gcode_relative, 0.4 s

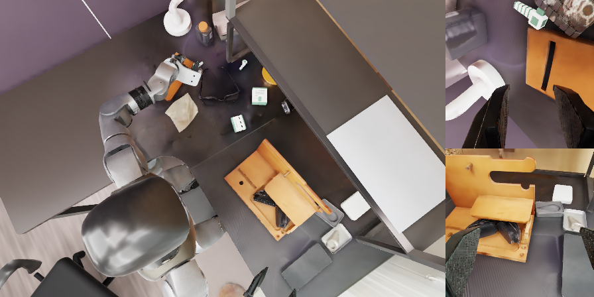R 165 -279 207, 88 37 -28, 37 -93 -5, 82. L 253 443 64, 42 49 -76, -69 -37 -62, 36. Camera 157 -12 875, 8 14 -99, 86 -50 0

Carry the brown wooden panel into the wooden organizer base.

T2 G91 G1 X9.4 Y10.7 Z-6.3 A-1.3 B2.7 C0.0 S35.3
